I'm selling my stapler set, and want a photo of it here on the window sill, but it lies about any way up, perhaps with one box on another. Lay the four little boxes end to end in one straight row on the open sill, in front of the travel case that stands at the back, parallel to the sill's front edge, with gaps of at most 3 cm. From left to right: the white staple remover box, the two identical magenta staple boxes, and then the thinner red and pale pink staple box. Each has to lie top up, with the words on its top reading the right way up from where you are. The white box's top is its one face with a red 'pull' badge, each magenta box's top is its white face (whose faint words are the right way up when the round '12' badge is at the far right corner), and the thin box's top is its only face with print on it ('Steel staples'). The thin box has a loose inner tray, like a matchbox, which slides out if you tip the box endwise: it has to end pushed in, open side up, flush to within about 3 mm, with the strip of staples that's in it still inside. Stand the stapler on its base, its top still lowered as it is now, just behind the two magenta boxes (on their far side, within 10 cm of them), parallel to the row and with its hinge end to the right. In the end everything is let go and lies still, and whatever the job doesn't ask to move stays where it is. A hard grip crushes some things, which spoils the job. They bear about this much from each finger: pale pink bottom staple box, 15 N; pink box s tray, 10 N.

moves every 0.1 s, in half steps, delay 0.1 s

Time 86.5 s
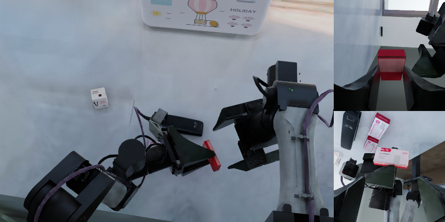C565 R531720326469595503532514406086 L523733325593504537503400504036

L500478500509500495500
L500484500505500495500
L500490500
L498494500
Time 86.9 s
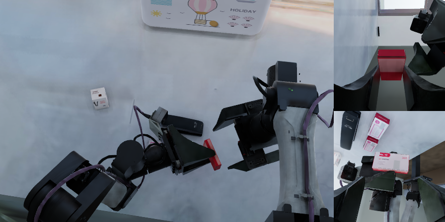C565 R531720325469595503532513406086 L524730325593499537499400499036

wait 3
R492512501494498501500
R482524505490496503500
R479536505486496504500
R478546503482494505500
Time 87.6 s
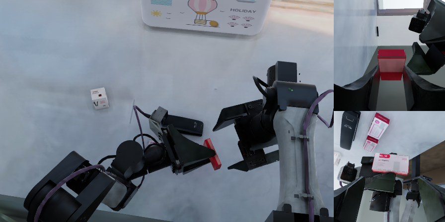C565 R531721325469595502532513406086 L524729325593498536499400499036

R476548503482494503500
R478542501484494502500
R482532503488496502500
R484528502490496501500
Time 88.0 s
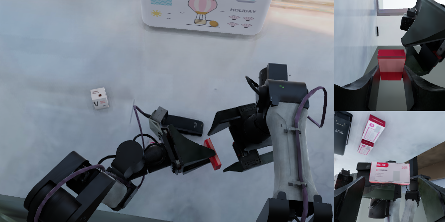C565 R529726325468595496533507406086 L524729325593498536499400499036

R486528502490496501500
R486532502488496502500
R484534500488496502500
R486530500488496502500
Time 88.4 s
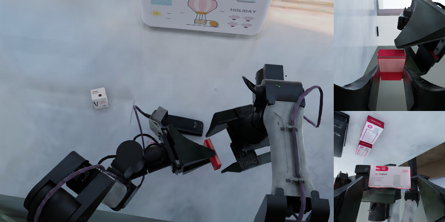C565 R528728325468594493534505406086 L524729325593498536499400499036

R488522502492498501493
R490518501492498501493
R490516501494498501495
R490516501494498501500
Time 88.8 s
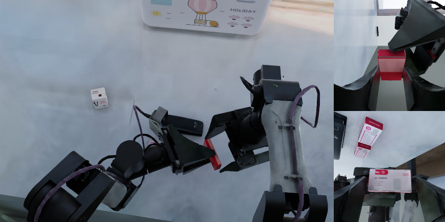C565 R527730325467594491535503406080 L524729325593498536499400499036

R490516501494498501500
R492514501494498501500
R496506503
hold
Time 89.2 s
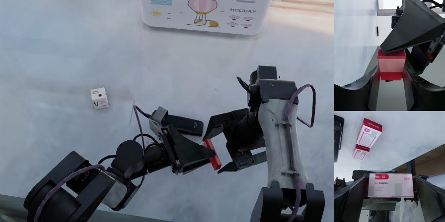C565 R526732325467594488536501407080 L524729325593498536499400499036

R500496500
hold
hold
hold
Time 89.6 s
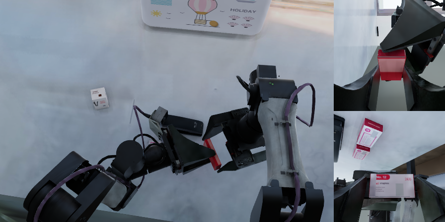C565 R526732325467594488536501407080 L524729325593498536499400499036

hold
R498498498
R496498499
R496498499
R496498499
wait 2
R500498498502500500495
R500498498502498500495
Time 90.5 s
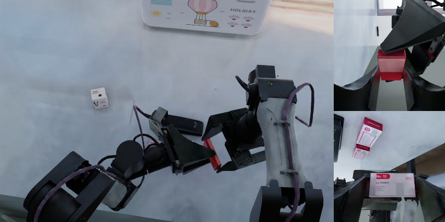C565 R525732325467594488536500407079 L524729325593499536499400499036

R500498498502498500495
R500498498500498500495
R500498498500500500495
R500498500502500500495
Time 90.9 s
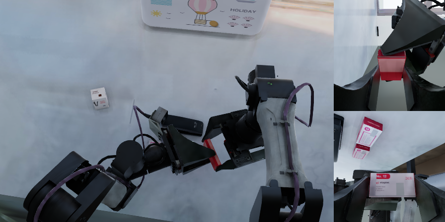C565 R525732325467594488536500407073 L524729325593499536499400499036

R500498498500500500495
R500498500500500500495
hold
hold
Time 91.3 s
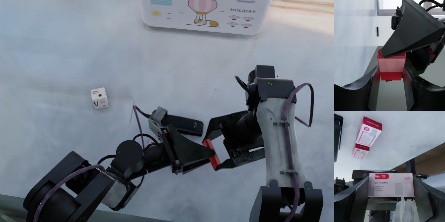C565 R525732325467594487536500407067 L523729325593499537499400499036

hold
hold
L502500500500500500517
L502500500500500500517
L502500500500500500511
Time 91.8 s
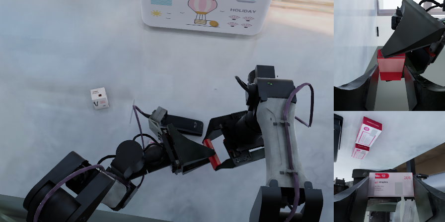C565 R525732325467594487536500407067 L523729325593499537499400499046

hold
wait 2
L491504495498498502500
L481506493497498505500
L458508490497494508500
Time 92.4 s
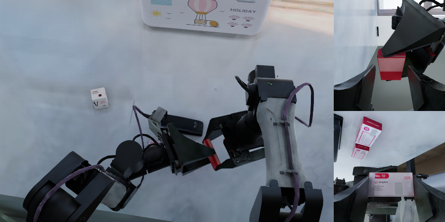C565 R525732325467594487536500407067 L523729325593499537499400499052

L440506492498490512500
R503496506510496499500 L424506509504486526500
R503494510518492497500 L419508528508482539500
R507488509533486493500 L421512540511480549500
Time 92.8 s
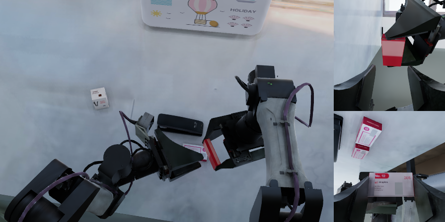C565 R525732325467594488536500407067 L514729323591506541506400502052

R509480507547480489500 L423528539510480555500
R512476500554478484500 L421550540505480560512
R516476500558476482500 L417560544501476563512
R521486503557476478500 L416552550503474562508
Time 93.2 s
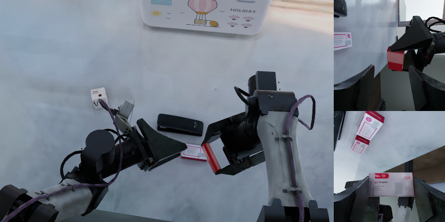C565 R524728321469595500542514410067 L503726328585521549527404495060

R525496508559476475500 L419536558507474562500
R528502514561476473500 L418524562511474561500
R529502518562478471500 L414524563511474561500
R530498526566478468500 L410524561511474561500
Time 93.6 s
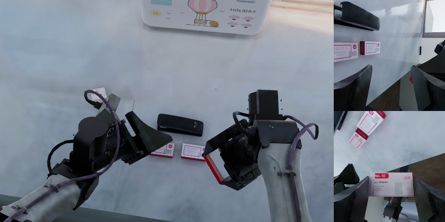C565 R525726316474595517552529420067 L493729334571539559551414496064

R531494532568478468500 L408522562511472563500
R531494536568480468500 L408516564513472563500
R532494540568482466500 L406508564513472561500
R531494544568484464500 L404506566515472561500
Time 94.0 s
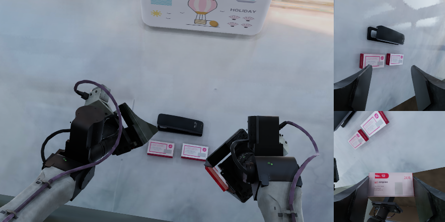C565 R527727313481591538563541434067 L483731341552552567572430499064

R531490546570484464500 L402504567515472561500
R532486552572486463500 L400504565515472562500
R534482554571488461500 L398506567513472563500
R533478560573488459500 L400514567511470563500
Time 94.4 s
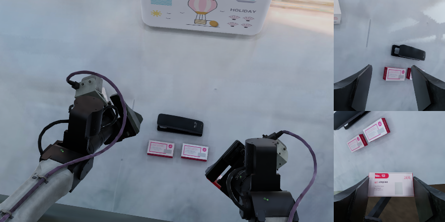C565 R529729311486583554573546449067 L473730348533557575585448502064

R533476564573490459500 L400522567509470561500
R533480562571492458500 L406532562507470560500
R533482560569494458500 L410534559507470560500
R532480568568494454500 L428530551505476550500
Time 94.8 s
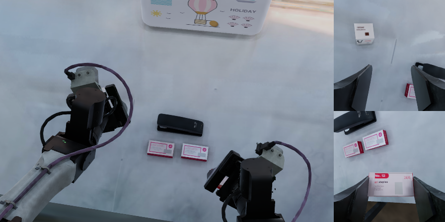C565 R531734312492569572584543467067 L462731356508557582596473510064

R535476576570496452500 L446526544508480539500
R535474590569498448500 L463512536508486525500
R536484596565502446500 L474504532508488517500
R535494602559504445500 L480500529506490511500
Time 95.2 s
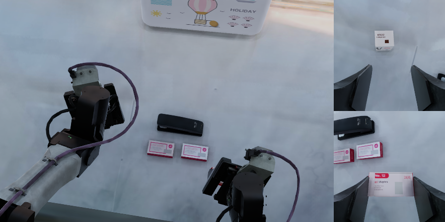C565 R532740317499556583593530481067 L455735359494557582598488516064

R535492600557506447500 L484502527505492509500
R533478592554508454500 L486504526505492509500
R530472570546508465500 L487504524503494510500
R526468555539510476500 L489504520503494508500
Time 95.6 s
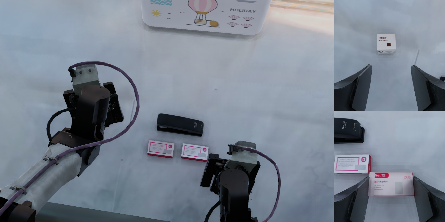C565 R534751327506547588599511488067 L455735360492556583598490517064

R522472543532510483500 L492498513503496504500
R519478536526510486500 L495496507
R519476532525508488500 L499498504
R517474532523508491500
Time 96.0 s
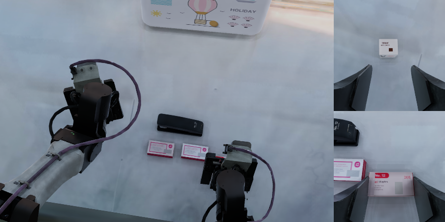C565 R535754329509543590599504488067 L454735362489554583598492519064

R516478528519508491500
R516484526515508494500
R515490522513508494500
R515494518511508494500
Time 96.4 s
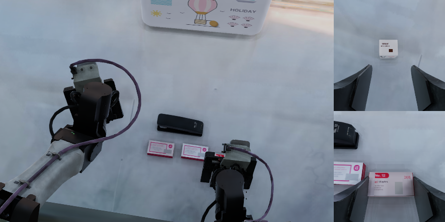C565 R535754331510541591599503488067 L454734362488554583598492519064

R514494516509508495500
R516494514509508495500
R516494512509508495500
R516494510509508495500
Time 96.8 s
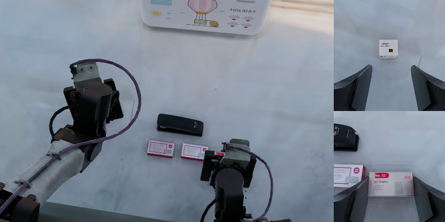C565 R535754332510540591599503488067 L454735362488554583598492519064

R516494510509508495500
R516494510507508495500
R513494508508508497500
R511494506506506497500
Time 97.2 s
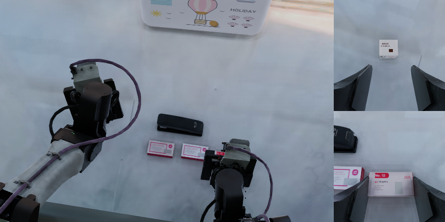C565 R536754333511538592599502487067 L454735362488554583598492519064

R509494505504504499500
R505494503
R502494502
R502494502
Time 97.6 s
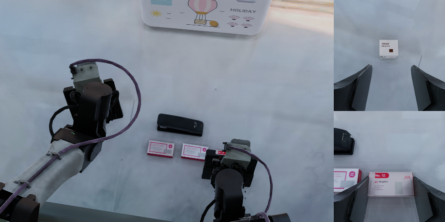C565 R537754333513537592599501485067 L454735362488554583598492519064

R500494502
R500494502
R498494502
R498494502
R496494503
R498494502
R498494502
R498494502
R496494503502500500514
R496494503502500500514
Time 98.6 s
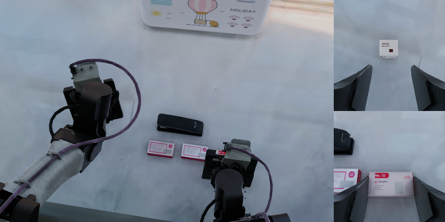C565 R537754333514537592599501485067 L454735362488554583598492519064

R498494502502500500510
R500496502
R500496502
R500494502
R500488498504500499500 L498514502498502500500
R499480492506500501500 L497528507494502503500
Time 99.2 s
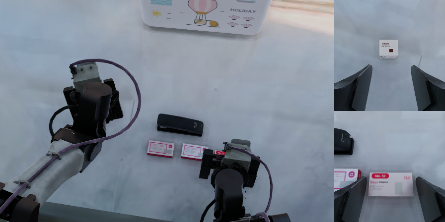C565 R537754333514537592599501485080 L454735362488554583598492519064

R497462482510498501500 L494552517490502503500
R498448472512498502500 L494566525489500506500
R498458470510498501500 L497552523491500505500
R495458477510498503500 L499534518495500505500
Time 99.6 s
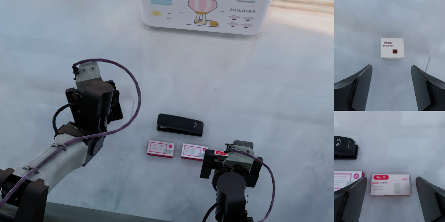C565 R537747332513531594599503485080 L452744364487560579598495520064

R495466480510498501500 L501516518
R497466480510498501500 L500512516500502502500
R497468482508498501500 L498516512
R498474484508498501500 L498516512500502502500
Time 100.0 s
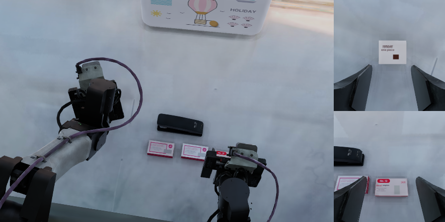C565 R537739331513524596599505486080 L452749366486562577598497521064

R498482484 L500510512
R497494482502498500500 L502504514502502502500
R498494484502498500500 L502502514
R498498484502498500500 L502502512
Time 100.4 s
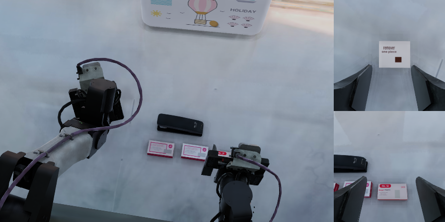C565 R537734331513519597599507486080 L452752367485564576598497521064

R498494484 L499506510500502502500
R496492486502498500500 L499508510
R496496486 L501504508
R496508486 L501502504
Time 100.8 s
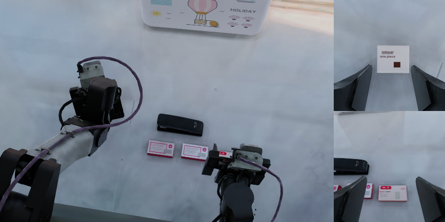C565 R537731330512516598599508486080 L452753368485564575598497522064

R496514486
R496516486
R498516486
R498512488
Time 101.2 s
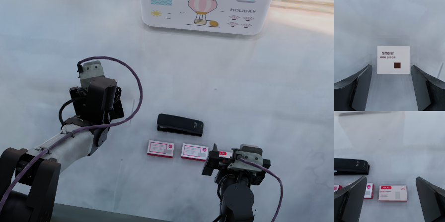C565 R537731330512516598599507486080 L452753368485564575598498521064

R499506494
hold
hold
hold
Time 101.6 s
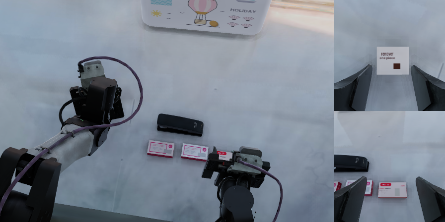C565 R537732329512517598599507487080 L452753368485564576598498521064

hold
hold
hold
L500502498500500502460
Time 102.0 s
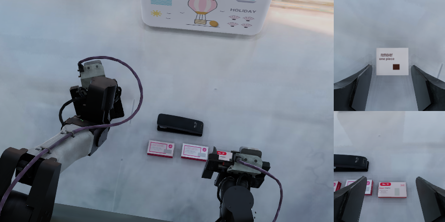C565 R537732329512517598599507487080 L452752369485563576598498520064

L500502498500500500460
L500502498500500500460
L499502496498500500465
L499502496500500500465
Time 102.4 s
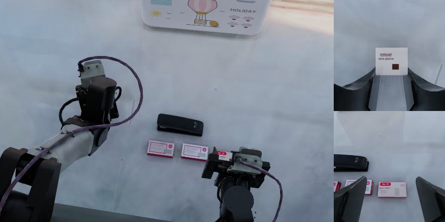C565 R537732329512517598599507487080 L452752369485563576598498520036

L499502496500500500465
R491512495490494503505 L499496496
R486526490482488505505 L499488496502500500490
R474524488469478510500 L502472498506500499490
